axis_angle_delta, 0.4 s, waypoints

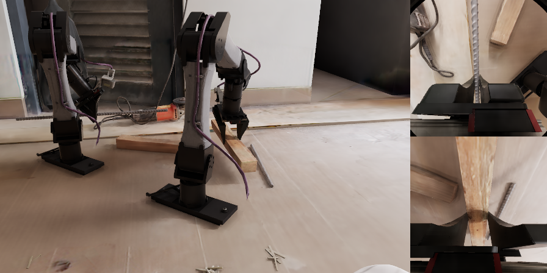R 320 -162 62, 21 20 -96, 70 -71 0, 47. L 180 321 90, 33 -43 -84, -78 -62 0, 10. Camera -591 -637 464, 79 50 -36, 53 -85 0

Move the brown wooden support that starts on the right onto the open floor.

right position: 5.1 -11.7 0.1; rotation: 0.06 0.03 -1.00 6.4; gripper: 0.5
left position: 0.0 0.0 0.0; gripper: 0.0
